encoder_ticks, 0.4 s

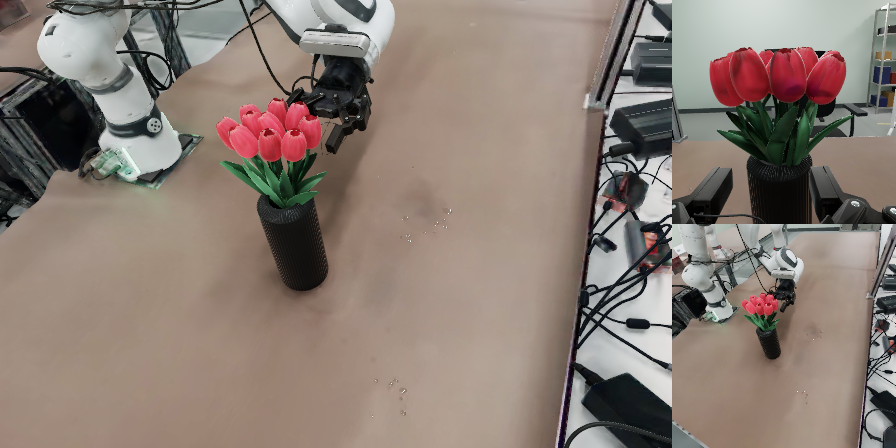R joints 20 23 1 -118 -69 85 146, 528 -88 239, 2 -99 -17, -100 -2 -2, 63. Camera 871 -596 720, -35 57 -75, 90 41 -11
2280,2306,2059,701,1262,3012,3710,63

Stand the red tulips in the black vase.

2280,2306,2061,703,1268,3012,3700,63
